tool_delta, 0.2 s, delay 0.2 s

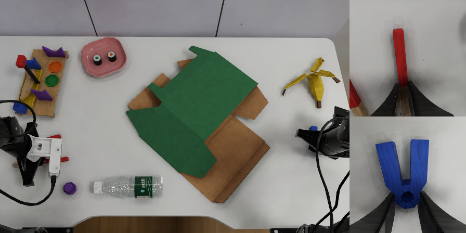R 407 837 262, 6 99 14, 92 0 -39, 27. L -354 841 225, 0 100 -1, 12 -1 -99, 9. Camera 856, 1 92 39, 100 -1 0

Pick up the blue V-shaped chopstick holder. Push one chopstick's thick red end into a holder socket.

R486472456505498493473 L509508463514496504491
